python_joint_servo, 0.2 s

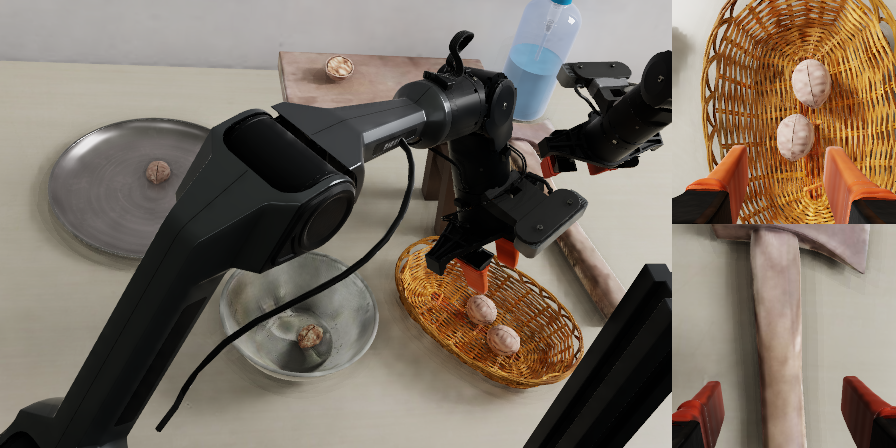R joints -9 110 -72 6 36 -9, 440 -281 91, 42 6 -91, 14 -99 0, 66. L joints -51 126 -107 -22 67 102, 251 -118 100, -13 -34 -93, -57 79 -21, 43. Camera -263 201 704, 68 -18 -71, -11 -98 14
right.servo_j([-0.149, 1.920, -1.259, 0.102, 0.625, -0.152])
right.gripper.move(0.066)
left.servo_j([-0.891, 2.198, -1.873, -0.382, 1.162, 1.787])
left.gripper.move(0.043)

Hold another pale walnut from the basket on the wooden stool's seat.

left.servo_j([-0.894, 2.236, -1.884, -0.386, 1.156, 1.789])
